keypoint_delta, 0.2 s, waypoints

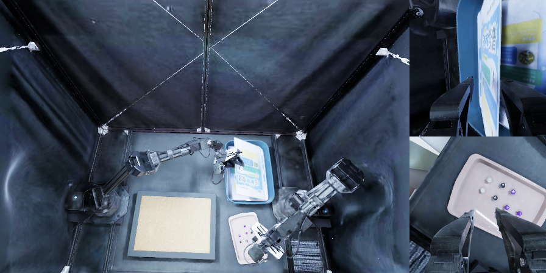R 260 1107 23, -24 95 -19, -63 0 78, 26. L 205 1099 383, 74 59 -33, -63 78 -1, 29. Camera 1238, 3 90 44, 100 -3 0

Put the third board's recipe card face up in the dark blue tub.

R500500500503500497497500503 L510504496475519500490520499
